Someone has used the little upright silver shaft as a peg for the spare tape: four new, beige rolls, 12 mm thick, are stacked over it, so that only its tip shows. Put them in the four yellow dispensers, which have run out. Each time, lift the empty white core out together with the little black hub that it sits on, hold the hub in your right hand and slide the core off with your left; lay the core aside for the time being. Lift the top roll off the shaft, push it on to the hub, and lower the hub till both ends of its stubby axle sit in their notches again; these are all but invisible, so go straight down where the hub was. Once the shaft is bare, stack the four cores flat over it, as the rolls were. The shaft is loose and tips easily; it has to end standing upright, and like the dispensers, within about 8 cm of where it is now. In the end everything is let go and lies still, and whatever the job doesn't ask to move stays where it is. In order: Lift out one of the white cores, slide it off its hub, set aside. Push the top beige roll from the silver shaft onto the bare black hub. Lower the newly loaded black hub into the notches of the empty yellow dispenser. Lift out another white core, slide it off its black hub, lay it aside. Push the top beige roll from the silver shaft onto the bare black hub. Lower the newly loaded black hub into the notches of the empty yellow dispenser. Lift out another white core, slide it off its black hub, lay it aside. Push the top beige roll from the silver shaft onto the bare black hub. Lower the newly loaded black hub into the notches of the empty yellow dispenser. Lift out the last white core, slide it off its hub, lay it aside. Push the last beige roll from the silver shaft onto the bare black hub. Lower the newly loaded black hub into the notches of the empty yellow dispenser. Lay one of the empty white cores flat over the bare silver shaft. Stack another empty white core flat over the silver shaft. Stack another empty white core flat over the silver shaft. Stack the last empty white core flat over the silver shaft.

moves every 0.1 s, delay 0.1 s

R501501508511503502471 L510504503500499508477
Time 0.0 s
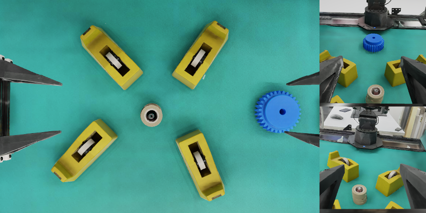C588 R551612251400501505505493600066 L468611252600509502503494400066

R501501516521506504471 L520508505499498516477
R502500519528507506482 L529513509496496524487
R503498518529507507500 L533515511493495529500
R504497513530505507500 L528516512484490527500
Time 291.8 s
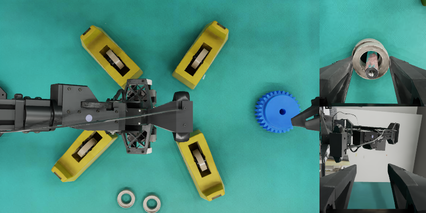C588 R560623249404486476515401499037 L498680248525597500503500400039

R498504503
R498505503
R498504503 L499501499500500500527
R498504504 L499501500500500500527
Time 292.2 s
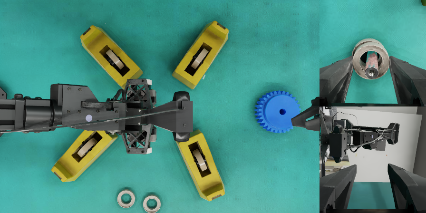C588 R560623249404486475515401498037 L498680248525597500504499400055

R498505503 L500501500500500500518
R498504503
R498505503
R497505503
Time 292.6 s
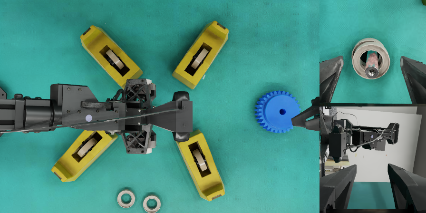C588 R560623249404486476515401498037 L498680248525597500504499400065

R498504503
R498504504 L502487500
R498504503 L505472500500501498500
R498504503 L506451498500501497500
R498504503 L509433496500500495500
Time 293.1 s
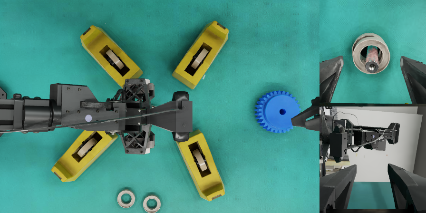C588 R560623249404486476515401498037 L497676248522597500504500400065

R498504503 L509449472500507496500
R498505503 L509474448500513497500
R498504503 L508490430500518498500
R498504503 L508495425499519498500
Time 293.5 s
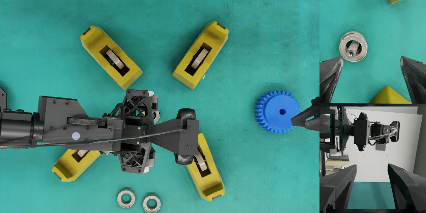C588 R560623249404486476515401498037 L499666231524597497488500401065

R498504503 L508499427500518498500
R498504503 L507500428500518498500
R498504503 L508501429499518498500
R498504504 L508504430499518498500
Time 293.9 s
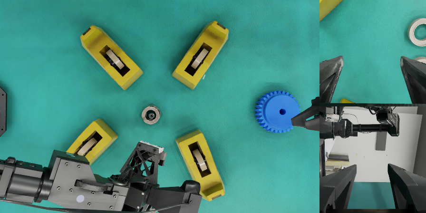C588 R560623249404486476515401498037 L499668209523597493470500405065

R498504503 L507513447499513498500
R498504503 L507521464499507498500
R497505504 L505523482499503498500
R498503503 L503522494499501499500
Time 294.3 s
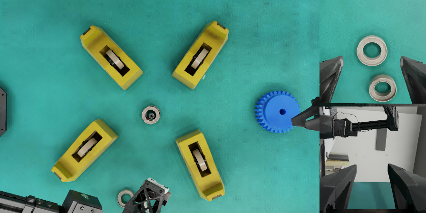C588 R560623249404486476515401499037 L499676195522597490458500409065

R498505503 L502512499
R498504503 L501505500
R498504503 L502499500
R498504502 L502497499
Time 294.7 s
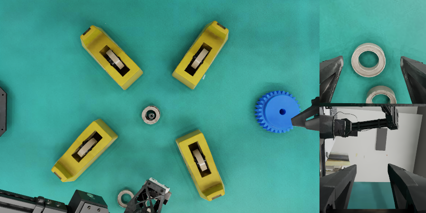C588 R560623249404486476515401499037 L499680194522597490458500409065

R498505503 L501497501
R497505503
R498504503 L501497500
R498504503 L502497500
R498504503 L501497500
R498504502 L502496500
R498504502 L502497499
R498505503 L502497500
R498504503 L502497499
R498503503 L501497500
R498505502 L501498500
R498504503 L502497500
R498504503 L501498500
R498504503 L501498500
R498504503 L501498500
R498504503 L502496499
R498504503 L501497500
R497503503 L501498500
R498504503 L501498500
R498504504 L501497500
R498504503 L502496500
R498504503 L501503503500499499494
R498504503 L501508507500498499494
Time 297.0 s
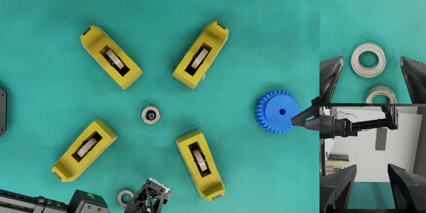C588 R560623249404486476515401498037 L499680194522597490459500409063

R498504503 L502508507500498499488
R498504503 L501506506500498500488
R498504503 L503501504499499499488
R498504503 L502500504499499500488
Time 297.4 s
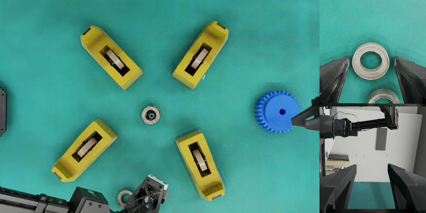C588 R560623249404486476515401498037 L499683196522597490460500409047

R497503503 L502499503500499500488
R498504503 L501499503500500500488
R498504503 L505483502499499498488
R498504503 L509468500498499496494
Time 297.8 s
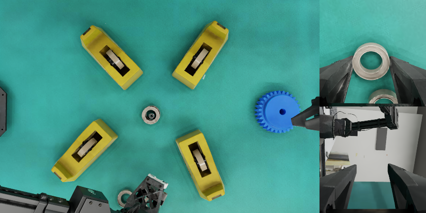C588 R560623249404486476515401498037 L499683196522597490460499408040

R498504502 L509451503498500496494
R498504503 L510437505498500496494
R498504503 L507443525499495496504
R498504503 L504454544499490497500
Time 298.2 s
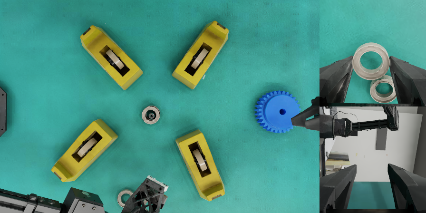C588 R560623249404486476515401498037 L499671198521597490460500408040

R498504503 L503471559499485498500
R498504503 L503484566499483498500
R498503503 L503489566499482498500
R498504502 L502491565500483498500
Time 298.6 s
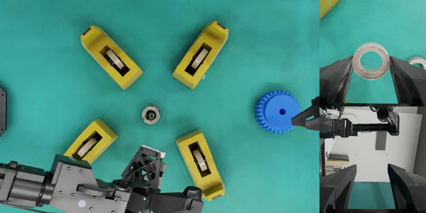C588 R560623249404486476515401498037 L499667219522597494478499402040

R498505502 L501491563500483498500
R498504503 L501492561500483497500
R498504503 L502492551499486497500
R498504503 L502491543500489497500
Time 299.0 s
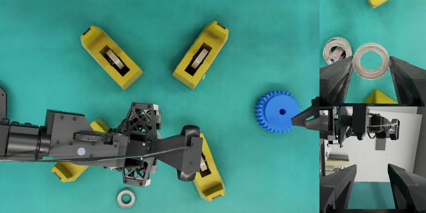C588 R560623249404486476515401498037 L500667240523597499497500400040

R497504504 L501497529500494498500
R498504503 L501502522
R498504504 L501502513
R498504503 L501499507
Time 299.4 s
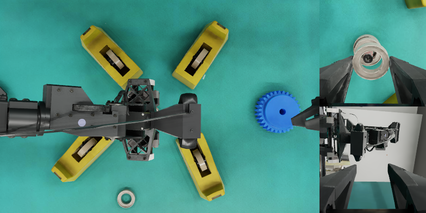C588 R560623249404486476515401498037 L500668248524597501503500400040

R498504503 L501497504
R497504503 L501497503
R498504503 L502497503
R498504503 L501496502
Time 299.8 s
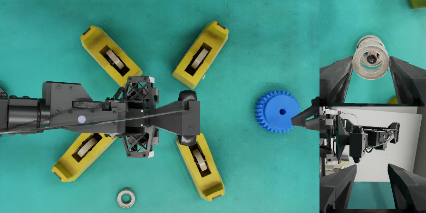C588 R560623249404486476515401499037 L500668248524597501503500400040

R498505503 L501497503
R498504503 L501496502
R498504502 L502496503
R498505502 L502496503
R498504502 L501496503
R498504503 L501496502
R498504503 L502497503
R498503503 L501497503
R498504503 L502496502
R497504503 L502496503
R498504503 L501496503
R498504503 L501496502
R498504503 L500498504
R498504503 L502496502
R498504502 L501497501
R498504503 L501496501
R498504503 L502496502
R498504504 L501496501
R498504502 L502496501
R498504503 L501499500500500500500
R498504503 L500500498
R498504503 L497504498
R498504502 L498504497
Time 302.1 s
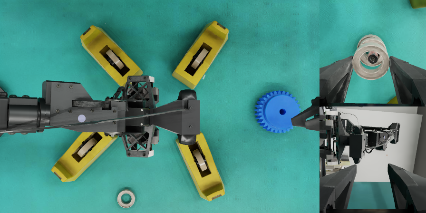C588 R560623249404486476515401498037 L499669248524597501503500400040

R498504503 L500504498
R498504503 L500507499
R498504503 L499506498
R498505502 L500508498
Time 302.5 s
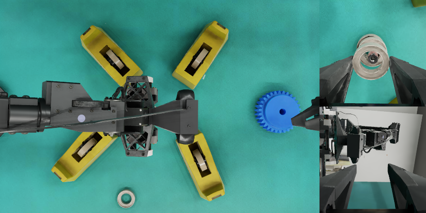C588 R560623249404486476515401498037 L499670249524597501503500400040

R498504503 L500508499
R498504503 L499508498
R498504503 L500507499
R498504502 L499507499
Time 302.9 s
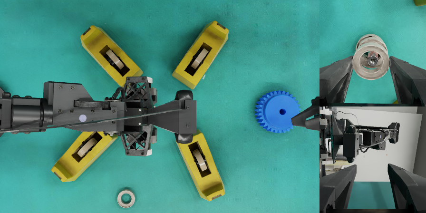C588 R560623249404486476515401499037 L499672249524597501503500400040

R498504503 L500506499
R498505503 L499507498
R498504503 L500508498
R498504503 L500506499
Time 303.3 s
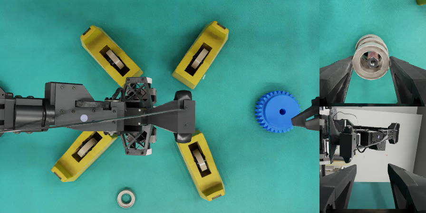C588 R560623249404486476515401498037 L498675249524597501503500400040

R498505502 L500506498
R497504503 L499506498
R498504503 L499508498
R498504503 L499508499
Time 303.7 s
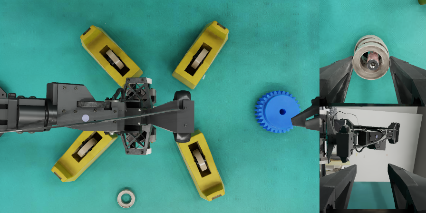C588 R560623249404486476515401499037 L498677249524597501503500400040

R498504503 L500506499
R498504502 L500505499
R498504502 L500500500
R498504503 L500500500
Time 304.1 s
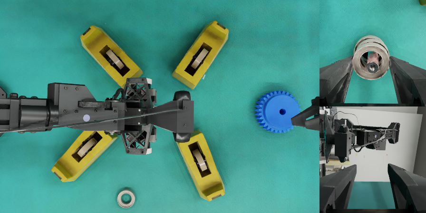C588 R560623249404486476515401498037 L498677248525597501503500400040

R498504503
R498503503
R498504503 L500501500500500500526
R498504502 L501500500500500500526
R498504502 L500500500500500500517
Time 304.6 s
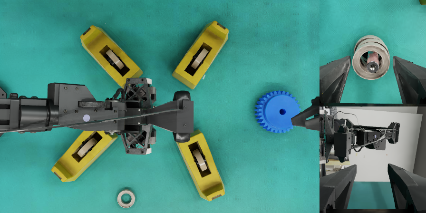C588 R560623249404486476515401498037 L498677248524597501503500400063

R498504502 L500501500
R498504503
R498504503
R498504503 L500500498
R498504503 L504485498500500498500
R498504503 L507470499500500497500
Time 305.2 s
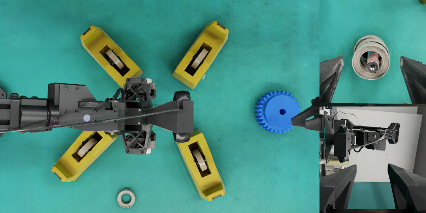C588 R560623249404486476515401498037 L498678249523597501503500400064

R497504503 L507452494500501496500
R498505504 L507438490500502495500
R498505503 L497457467499509496500
R498504503 L488481446500515498500
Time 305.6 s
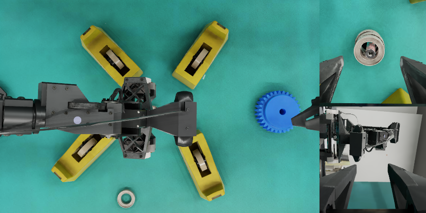C588 R560623249404486476515401498037 L498665246524597500500500400064

R498504503 L484497433500519498500
R498504503 L481501429500521499500
R497504503 L486500431499520498500
R498504503 L488500432499520498500
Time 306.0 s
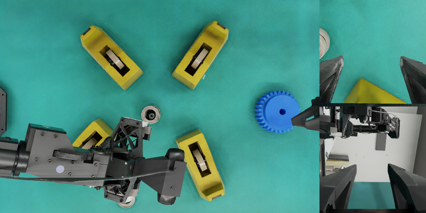C588 R560623249404486476515401498037 L491666219523597493474500403064

R498504503 L488504433499519498500
R498504503 L488508435499519498500
R498504502 L490519453499513499500
R498504502 L491528470500507500500
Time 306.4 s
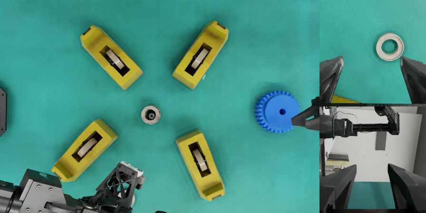C588 R560623249404486476515401499037 L485671199522597488456499410064

R498504503 L498528487
R498505503 L499525496
R498504503 L499515498
R498504503 L499507499
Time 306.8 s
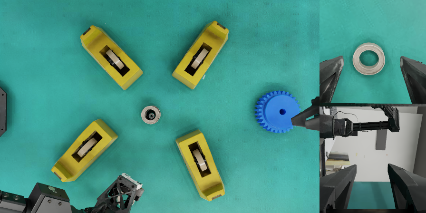C588 R560623249404486476515401498037 L484678197521597489455499411064

R498504503 L499502499
R498505502
R498504503
R498504503
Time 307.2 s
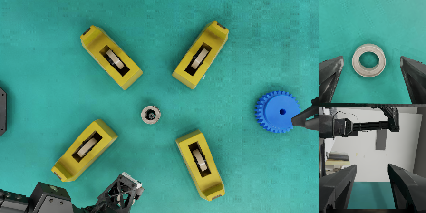C588 R560623249404486476515401499037 L484679197522597489455499411064

R498505503
R498504503
R497504503
R498505503
R497504503
R498504503
R498504503
R498506503
R498504503
R498504502
R498504503
R498503503
R498504503
R498505503
R497504503
R498504503
R498504503
R498504503
R498504502
R498505502 L500506504500498500494
R498504502 L499514508500498499494
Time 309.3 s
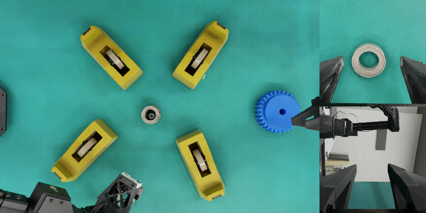C588 R560623249404486476515401499037 L484679197522597489455500411063

R498505503 L499514507500498500488
R498504503 L499509506500498500488
R498504503 L500504505500498500488
R498504503 L500503504500499500488
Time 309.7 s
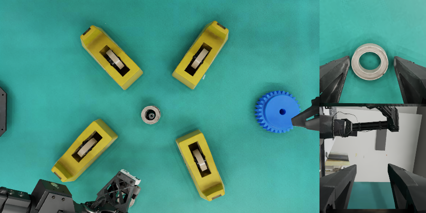C588 R560623249404486476515401499037 L484683198522597489456500410046

R498504503 L500502504500500500488
R498505503 L500502504500499501488
R498505502 L503488502500499499488
R498504502 L506474500499500498494
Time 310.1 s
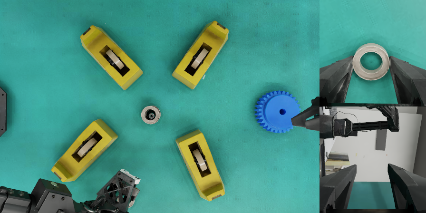C588 R560623249404486476515401499037 L484683198523597489456500410039

R498504503 L507456502499500498494
R498504503 L509441502498500497494
R498504503 L514443520498495496504
R498504503 L518451537498490497500
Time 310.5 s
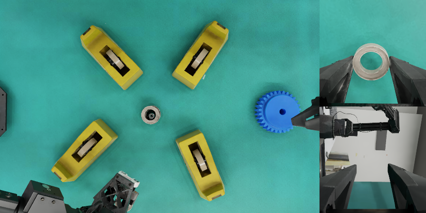C588 R560623249404486476515401499037 L484670200522597489457499410039

R498504502 L520470555499485498500
R498504503 L519485562500482499500
R498505503 L522492563500481498500
R498505503 L523495563500481499500
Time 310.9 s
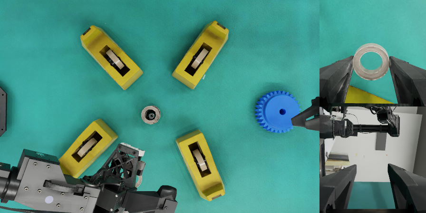C588 R560623249404486476515401498037 L491665220524597494475500403039

R498505503 L523494561500481498500
R498504503 L523494560500481498500
R498505503 L519497549500485499500
R498504503 L515498541500488499500
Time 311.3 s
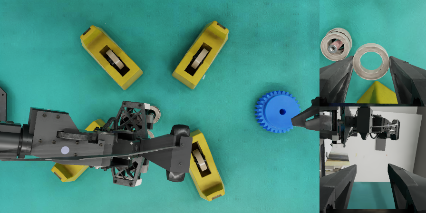C588 R560623249404486476515401498037 L498665242525597499498500400039

R498504503 L513500529500493499500
R498504503 L511502522500497499500
R498504503 L509500513
R497504504 L507497507
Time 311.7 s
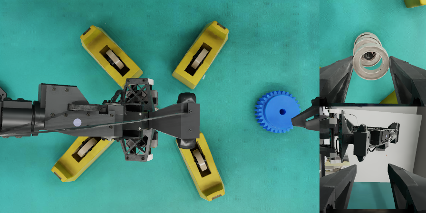C588 R560623249404486476515401498037 L499666248524597501503500400039

R497504503 L506496503
R498504503 L505497501
R498504504 L506495502
R498504503 L505496501
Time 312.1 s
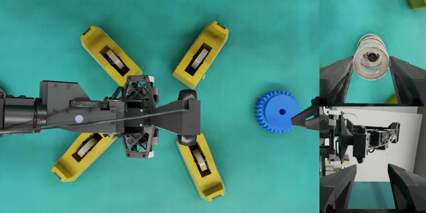C588 R560623249404486476515401499037 L500666248525597501502500400039

R498504503 L506495502
R498504503 L506495501
R498505503 L505496501
R498504502 L505496502
R498504503 L504496502
R498504503 L505496503
R498504504 L504496501
R498504503 L505495502
R498504503 L505496501
R498504504 L505496501
R497504503 L505496502
R498504503 L505496502
R498504503 L505495501
R498504502 L505496501
R498504503 L504496503
R498504503 L504497502
R498504503 L504497502
R498504503 L504497501
R498504502 L504496502
R497504502 L503498502
R498505503 L502497501
R498504503 L499500501
R498504503 L496502500
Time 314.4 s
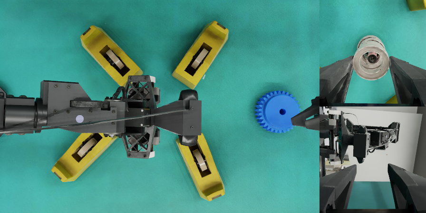C588 R560623249404486476515401499037 L500666248525597501502500400039

R498504503 L494502500
R498505502 L495503499
R498504503 L496504500500500501500
R498504503 L498504499
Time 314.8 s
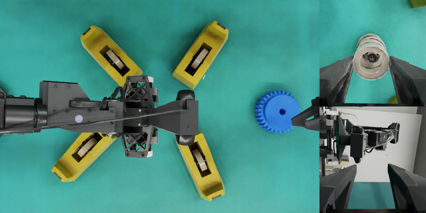C588 R560623249404486476515401499037 L499668248525597501502500400039

R498504504 L498505499
R498505503 L498508499
R498503503 L497510500
R498504503 L497509500
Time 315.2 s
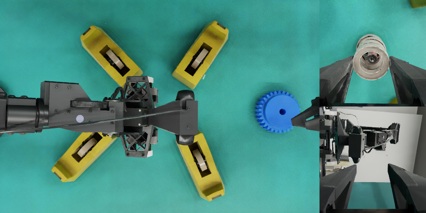C588 R560623249404486476515401499037 L499670248525597501502500400039

R498504503 L496509500
R498504503 L496510499
R498504503 L497508500
R498504504 L497507500
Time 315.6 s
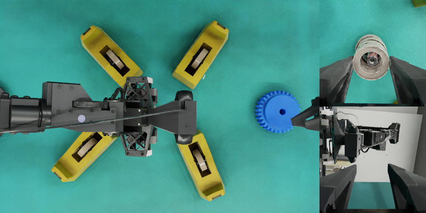C588 R560623249404486476515401499037 L499672248525597501502500400039

R498504503 L497508500
R498504502 L496508500
R498504504 L496508499
R498504503 L497507501
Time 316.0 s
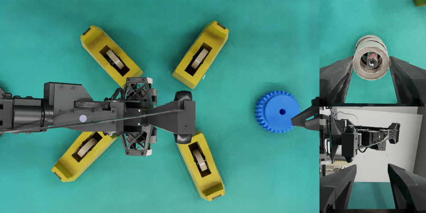C588 R560623249404486476515401499037 L499674248525597501502500400039

R498504502 L498507500
R498504503 L496509500
R498505503 L500500500500500500500
R498504503 L500500500
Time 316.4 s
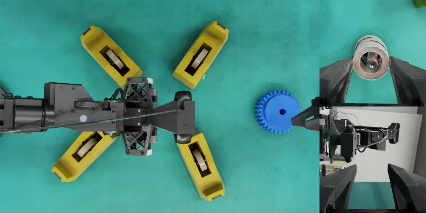C588 R560623249404486476515401499037 L499674248526596500502500400039

R498504503 L499502499
R498504503
R498503503 L499502499500500501522
R497503503 L500501500500500500522
R498504503 L500501500500500500514
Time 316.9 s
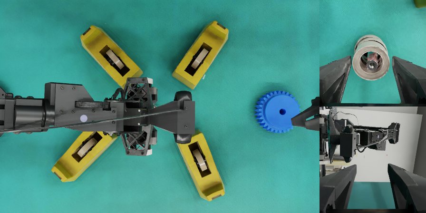C588 R560623249404486476515401498037 L499674248526597500503500400059

R498504503
R498504503
R497504504
R498504503
R498504503 L502487500500500499500
R498505503 L505475499500500497500
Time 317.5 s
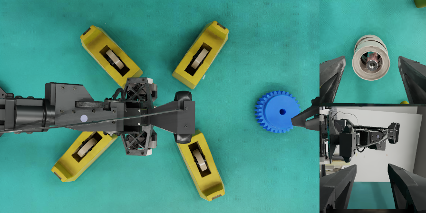C588 R560623249404486476515401498037 L498674248525597501503500400060

R498504503 L505460499500500497500
R498505502 L506449500500500496500
R498504503 L503438499500500496500
R498504503 L498434499500500497500
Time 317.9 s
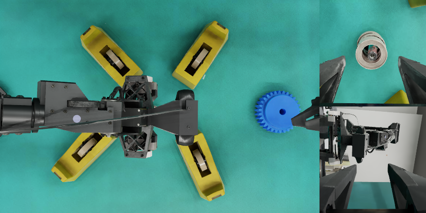C588 R560623249404486476515401498037 L499663248525597501503500400060

R498504503 L491435499500500497500
R498504503 L486440498
R498504503 L485449499
R497504503 L486456499
